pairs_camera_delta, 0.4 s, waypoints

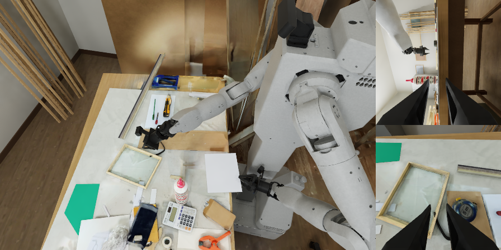R -226 103 1269, -66 40 64, 8 -81 59, 33. L 274 279 1264, -92 -30 24, 1 59 80, 35. Camera 1195, 0 -58 -82

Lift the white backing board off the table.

R: grip=-1 | L: position x=-11 y=-2 z=+3 rotation rx=+0.5 ry=-1.0 rz=+0.0 grip=+1
